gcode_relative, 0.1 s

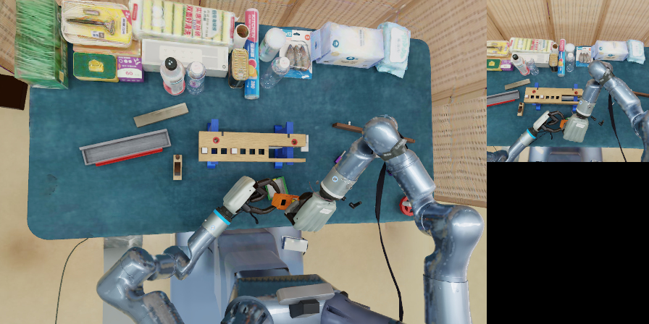R 261 -59 204, 11 -18 -98, -97 19 -14, 29, tips -18 96 116, -36 120 140, -40 78 98, -55 78 85, -68 79 71. L 276 2 184, -23 -96 13, 97 -21 15, 35, tips -6 96 120, 12 123 147, 17 79 86, 33 80 75, 51 81 70. Camera 352 246 948, 4 -20 -98, -1 -98 20

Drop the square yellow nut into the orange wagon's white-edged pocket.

T1 G91 G1 X0.2 Y3.2 Z-0.9 A0.0 B-0.2 C-0.8 S36.2
T2 G91 G1 X0.0 Y0.0 Z0.0 A0.0 B0.0 C0.0 S0.0
